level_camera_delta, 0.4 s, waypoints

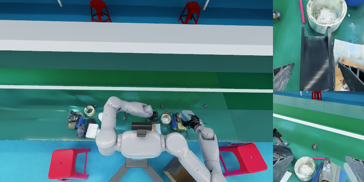R 440 1140 374, -31 57 76, 93 1 38, 82. L 193 1345 428, 36 93 8, 21 0 -98, 75. Camera 1436, 2 88 48, 100 -2 0

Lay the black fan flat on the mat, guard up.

L500500500500500500425
